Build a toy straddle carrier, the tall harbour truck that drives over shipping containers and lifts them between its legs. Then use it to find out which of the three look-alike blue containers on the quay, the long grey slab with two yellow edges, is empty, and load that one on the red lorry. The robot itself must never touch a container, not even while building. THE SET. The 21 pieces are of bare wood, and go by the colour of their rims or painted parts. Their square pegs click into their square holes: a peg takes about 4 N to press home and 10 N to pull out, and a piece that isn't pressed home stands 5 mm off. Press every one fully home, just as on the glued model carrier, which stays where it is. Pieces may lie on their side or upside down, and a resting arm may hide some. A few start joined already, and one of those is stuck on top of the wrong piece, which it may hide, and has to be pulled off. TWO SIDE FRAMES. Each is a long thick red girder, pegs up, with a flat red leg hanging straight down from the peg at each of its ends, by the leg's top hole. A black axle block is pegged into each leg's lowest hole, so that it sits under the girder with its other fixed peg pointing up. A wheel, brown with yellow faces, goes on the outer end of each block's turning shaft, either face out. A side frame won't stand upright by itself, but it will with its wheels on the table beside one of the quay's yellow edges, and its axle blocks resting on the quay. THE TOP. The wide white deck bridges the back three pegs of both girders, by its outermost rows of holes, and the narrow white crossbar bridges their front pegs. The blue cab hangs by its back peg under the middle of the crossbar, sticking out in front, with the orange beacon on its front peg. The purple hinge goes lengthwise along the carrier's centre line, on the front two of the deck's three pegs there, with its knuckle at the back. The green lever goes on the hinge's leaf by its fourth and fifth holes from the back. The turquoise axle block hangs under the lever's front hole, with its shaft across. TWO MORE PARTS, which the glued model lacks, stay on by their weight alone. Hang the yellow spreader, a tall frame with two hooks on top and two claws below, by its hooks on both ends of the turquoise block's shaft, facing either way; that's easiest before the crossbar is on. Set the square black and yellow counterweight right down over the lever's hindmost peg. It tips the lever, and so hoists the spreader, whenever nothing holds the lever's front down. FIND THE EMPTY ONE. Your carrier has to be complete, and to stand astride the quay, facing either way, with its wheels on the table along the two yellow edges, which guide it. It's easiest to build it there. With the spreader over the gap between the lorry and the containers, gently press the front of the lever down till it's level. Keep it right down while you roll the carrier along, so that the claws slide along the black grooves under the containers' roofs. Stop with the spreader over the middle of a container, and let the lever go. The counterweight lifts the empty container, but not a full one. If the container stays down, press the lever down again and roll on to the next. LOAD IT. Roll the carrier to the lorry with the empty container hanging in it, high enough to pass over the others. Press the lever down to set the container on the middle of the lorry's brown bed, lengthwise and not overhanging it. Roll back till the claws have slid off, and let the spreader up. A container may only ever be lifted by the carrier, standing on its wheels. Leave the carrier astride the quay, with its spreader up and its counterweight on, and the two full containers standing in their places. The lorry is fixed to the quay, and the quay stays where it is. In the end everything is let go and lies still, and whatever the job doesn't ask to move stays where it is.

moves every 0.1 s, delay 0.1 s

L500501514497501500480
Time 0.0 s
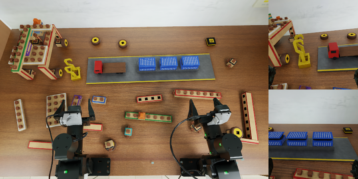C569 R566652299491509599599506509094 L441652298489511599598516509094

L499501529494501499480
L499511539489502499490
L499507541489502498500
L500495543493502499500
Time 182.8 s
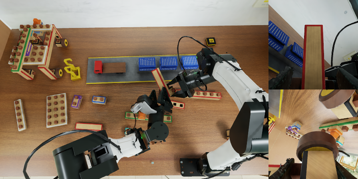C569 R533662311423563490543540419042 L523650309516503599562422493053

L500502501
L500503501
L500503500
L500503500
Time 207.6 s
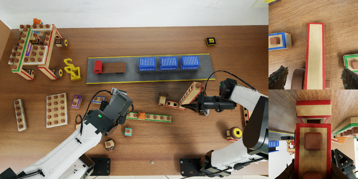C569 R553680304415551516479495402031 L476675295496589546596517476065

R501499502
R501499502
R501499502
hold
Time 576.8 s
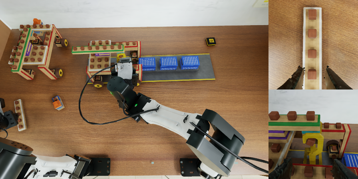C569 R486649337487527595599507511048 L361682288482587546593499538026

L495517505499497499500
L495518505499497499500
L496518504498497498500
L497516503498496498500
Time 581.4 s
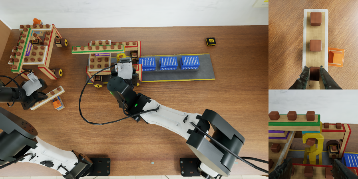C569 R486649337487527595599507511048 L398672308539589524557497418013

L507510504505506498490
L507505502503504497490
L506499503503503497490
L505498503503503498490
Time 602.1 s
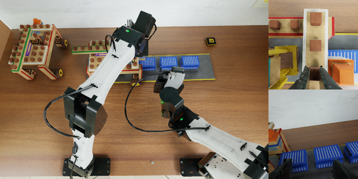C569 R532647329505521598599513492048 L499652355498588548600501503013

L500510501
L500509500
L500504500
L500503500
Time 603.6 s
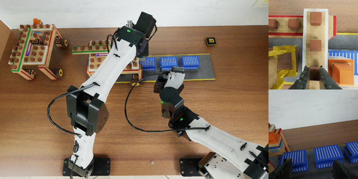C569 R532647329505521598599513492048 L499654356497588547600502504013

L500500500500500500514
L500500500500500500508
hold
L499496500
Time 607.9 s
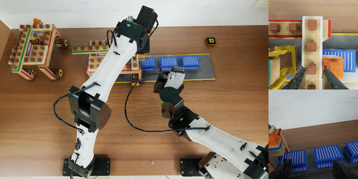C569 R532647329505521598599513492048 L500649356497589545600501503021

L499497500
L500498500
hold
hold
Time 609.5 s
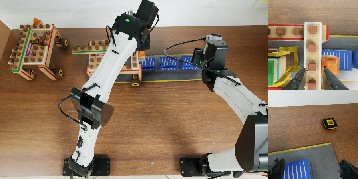C569 R581658360523556580597490479065 L500643356497589546600501504021

R528531539490485504500
R525530536492486505500
R524530534494486506500
R524531533494487506500
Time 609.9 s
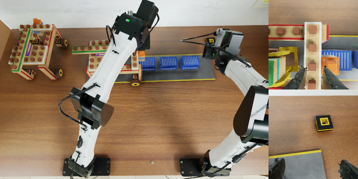C569 R595668371515566574599492488065 L500643356497589546600501504021

R523531532495487506500
R521531532496487506500
R516529530497488506500
R512528528498489506500
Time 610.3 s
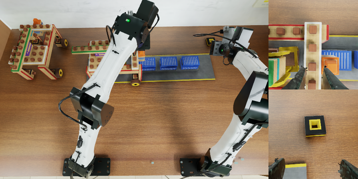C569 R607677380506571570600497495065 L500643356497589546600501504021

R501525525499491504500
R493524524500493503500
R488516515500494503500
R488508507500495503500
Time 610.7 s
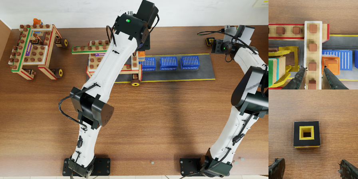C569 R611684387501572570600499499065 L500644356497589546600501504021

R489504504500495502500
R489503504500496502500
R490503504500496502500
R490503503500496502500
R490503503500496502500
R490503504500496502500
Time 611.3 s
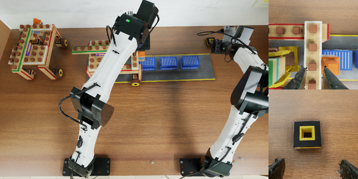C569 R610685387500572570600500500065 L500644356497589546600501504021

R492503503500496501500
R493503503
R494504502
R496505501
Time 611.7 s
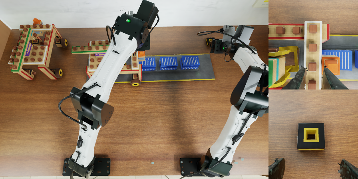C569 R609684388497571570600501503065 L500644356497589546600501504021

R498504500
R501502500
hold
hold
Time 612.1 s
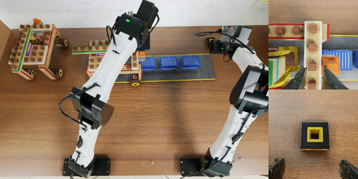C569 R608686388496572569600501504065 L500644356497589546600501504021

R504502502
R507504504500499499500
R505507507
R501509509
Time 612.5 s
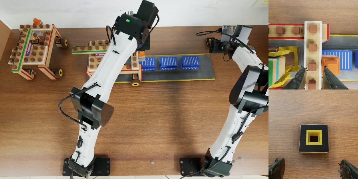C569 R608686389496572570600501505065 L500644356497589546600501504021

R500511509
R500512510
R499512510
R498512510
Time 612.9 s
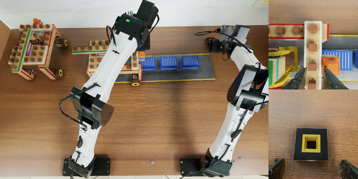C569 R609690393496572570600500505065 L500644356497589546600501504021

R499510509
R499507508
R500504505
R501501502
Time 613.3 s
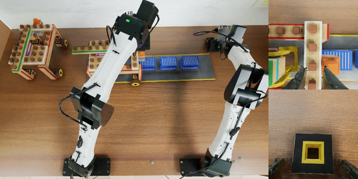C569 R608693396495572570600500506065 L500644356497589546600501504021

hold
hold
hold
hold
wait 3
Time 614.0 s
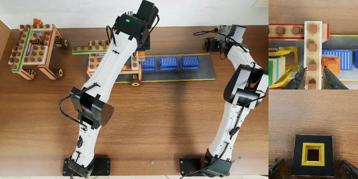C569 R608693396496572570600500506065 L500644356497589546600501504021

R500501500500500500460
R500501500500500500460
R500501500500500500460
R500501500500500500460
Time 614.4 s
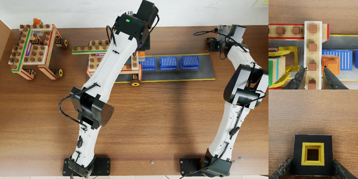C569 R608693396496572570600500506044 L500644356497589546600501504021

R500500500500500500460
R500500500500500500460
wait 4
R499479500501499500490 L497489489501503497540
R498458499502499499490 L493478477502506495540
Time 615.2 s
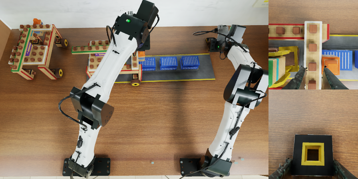C569 R608693396496572569600500506044 L499644356497589546600501504032

R488450488501496498490 L495472464504512490524
R478442478501493497490 L498470459506517486505
R467430471503489496490 L499486456507522485500
R460419470507485494490 L500503458507525485500
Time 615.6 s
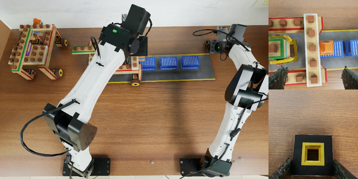C569 R604691389494578562600502507044 L498635346512584554599490494065

R458418470509481493490 L502518458507528487500
R458425469509479493490 L504523460509529488500
R459439469507478493490 L506522462510529490500
R460451468506477494490 L506520464511528491500
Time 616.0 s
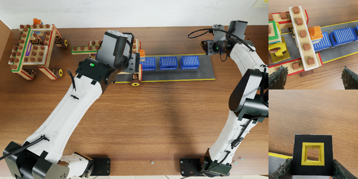C569 R591675377488579560597497524044 L495638332540569561591477467065

R460458468506476494490 L507518466513527492500
R461460467507475495490 L507518467514526493500
R460459466507474495490 L507518467516525494500
R458459465508472495490 L506518467517525495500
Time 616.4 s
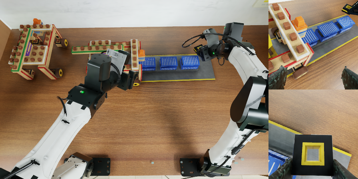C569 R580672366479582553590494544044 L495642323559552562579478444065

R456461465509471495490 L505518466517524497500
R455464464509470496490 L505518467517524498500
R454467462509468497490 L505517467519523498500
R454468460509467497490 L505517467521523499500
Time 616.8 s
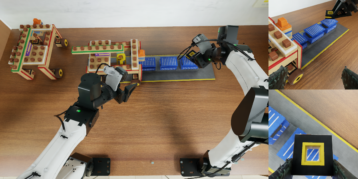C569 R569668356471583547577490563044 L495646316571536560568488428065

R453469458509466498490 L505521466520523500500
R452470456509465499490 L506525467519522502500
R450470455510464500490 L506524469517520502500
R449471454511462501490 L507523472516519503500
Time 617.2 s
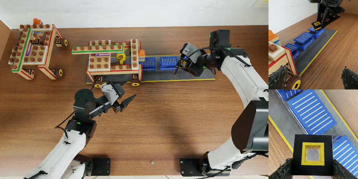C569 R556665343462585536554489584044 L495649307582519554554508416065

R447472451511460502490 L510522476514517503500
R446472449511459504490 L513520480512516503500
R448473451511460505490 L518515491507512502500
R451474453511461506490 L523509501504508502500
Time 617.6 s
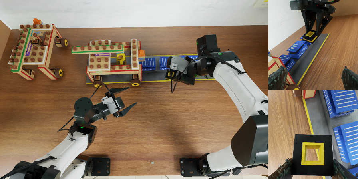C569 R540662329452585522519486597044 L497652302588510546543526413065

R456473460512464507490 L519507503500506502500
R459471464513467509490 L511503505500503501500
R464475469510471509490 L505500507
R467480470508474509490 L505501506
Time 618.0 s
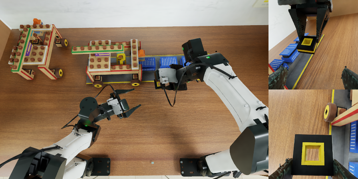C569 R526659317445584506483481597044 L501653301590510542538527412065

R472480474507477509490 L505502505
R475479478507480509490 L505501505
R483480485506486509490 L503501503
R487479492505491509490 L502500502
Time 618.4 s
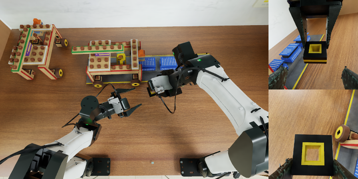C569 R520659311444583498467480592044 L502654302591510541537527411065

R491480496505494508490
R492480496504496508490
R492480496504496508490
R492481496504496508490
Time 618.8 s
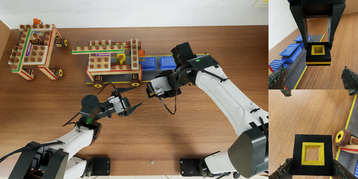C569 R520659310443582497464479591044 L502654302591510541537527411065

R493482496503497507490
R495484497503498505490
R497488499503499504490
R499494499
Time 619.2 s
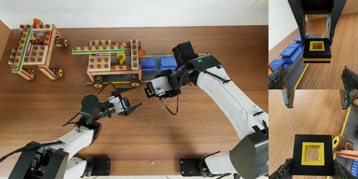C569 R518655309439579497463474589044 L502654302591510541537527411065

hold
R501502501
R501503501
R501503501
R501503501
R501503501
R501503501
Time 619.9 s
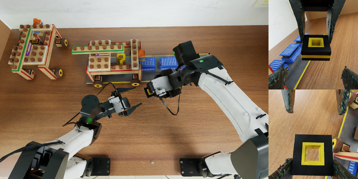C569 R517654309438578498463473589044 L502654302591510541537527411065

R501503500
R501503500
R501503500
R501503499 L503499502500499501500
R501503499 L507498504
R501503499 L508497506500497502500
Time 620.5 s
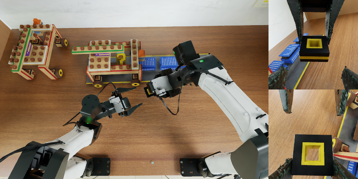C569 R517654309437578498463472589044 L503654302591510540536528411065

R501503499 L507497507499495502500
R501503499 L509499509499495502500
R501502499 L511497511501495501500
L511499512501496500500
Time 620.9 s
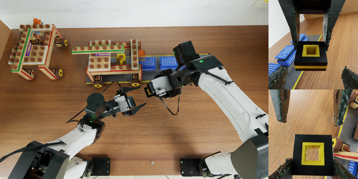C569 R518654309438578498463473589044 L507653303591512539535527410065

L511504512499496501500
L509504510499496501500
L508502509500496500500
L503502507499496500500
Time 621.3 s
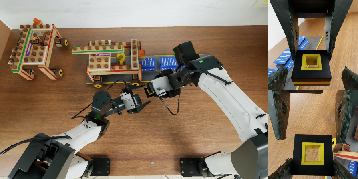C569 R518654309438578498463473589044 L512653305591512539535529411065

L500502506499496500500
L498501505499496500500
L498501505499497500500
L498501504498497500500
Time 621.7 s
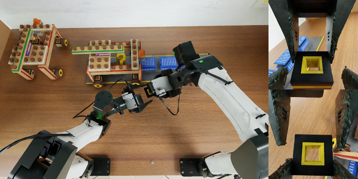C569 R518654309438578498463473589044 L513654306591512540536529411065

L498501504498497500500
L498501503
L498501502
hold
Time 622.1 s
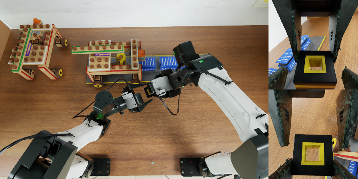C569 R518654309438578498463473589044 L512654306590512542537529412065

hold
hold
L500499500500500500460
L500499500501500500460
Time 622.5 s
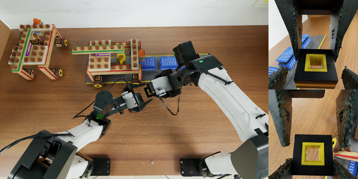C569 R518654309438578498463473589044 L512654307590513543538527412055

L500498500501500500460
L500498500501500500460
L500498500501500500460
L500498500501500500460
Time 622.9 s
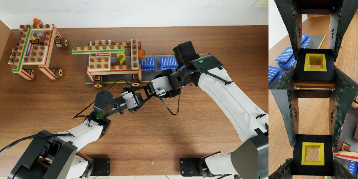C569 R518654309438578498463473589044 L512654306590513543538527412044

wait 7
R500500500500500500523 L500499500
R500500500500500500523 L500500500
R500500500500500500520
hold
